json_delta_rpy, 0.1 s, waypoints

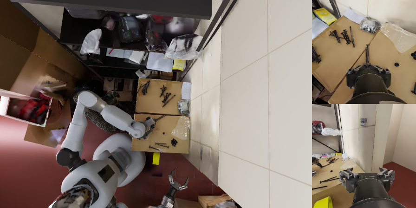R 420 -342 179, 92 27 -29, 28 -96 0, 102. L 521 50 55, 45 -9 -89, -18 -98 1, 3. Camera 497 26 1415, 8 9 -99, 75 -66 0

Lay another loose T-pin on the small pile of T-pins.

{"left": {"position": {"x": 0.6, "y": -0.4, "z": 26.3}, "rotation": {"roll": 0.2, "pitch": 0.5, "yaw": 0.0}, "grip": 0.00}}
